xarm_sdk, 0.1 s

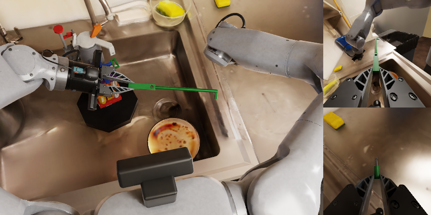R 494 -340 195, 32 -39 -86, -76 -65 0, 12. L 348 12 392, -11 -90 -42, -92 25 -29, 14. Camera -71 19 1115, 43 -9 -90, -21 -98 0
right.set_servo_cartesian([494.2, -340.0, 194.7, 179.8, -30.3, -49.7])
right.set_gripper_position(119)
left.set_servo_cartesian([347.9, 12.2, 392.2, -145.1, -59.0, -136.2])
left.set_gripper_position(142)

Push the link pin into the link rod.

right.set_servo_cartesian([495.3, -339.4, 203.2, 180.2, -30.4, -49.8])
right.set_gripper_position(0)
left.set_servo_cartesian([347.9, 12.2, 392.3, -145.1, -59.0, -136.3])
left.set_gripper_position(0)
